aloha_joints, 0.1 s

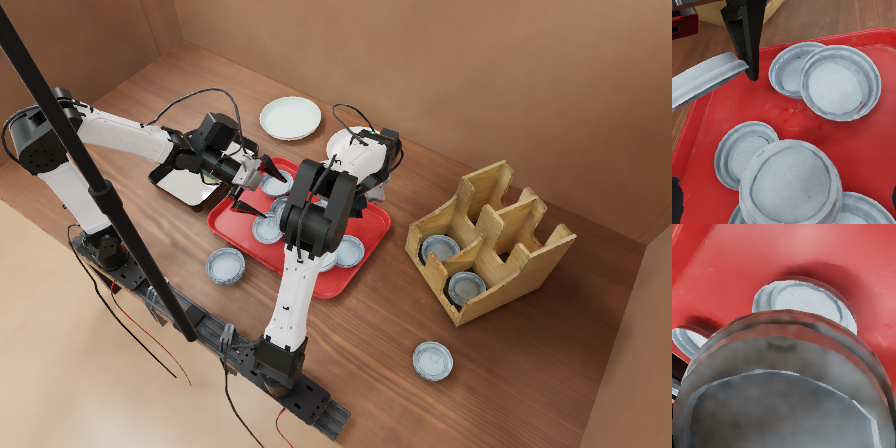R joints 8 124 99 -64 -34 49, 399 -99 99, -7 55 -83, -67 -64 -37, 88. L joints -24 89 43 3 40 53, 300 2 135, 25 -82 -52, -95 -10 -30, 95. Camera -165 -501 965, 48 33 -81, 57 -82 0
[-0.413, 1.553, 0.744, 0.044, 0.704, 0.920, 0.99, 0.143, 2.164, 1.719, -1.121, -0.591, 0.850, 0.92]

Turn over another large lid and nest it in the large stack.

[-0.336, 1.707, 0.749, 0.402, 0.973, 1.169, 1.00, 0.022, 2.066, 1.677, -1.166, -0.942, 1.028, 0.88]
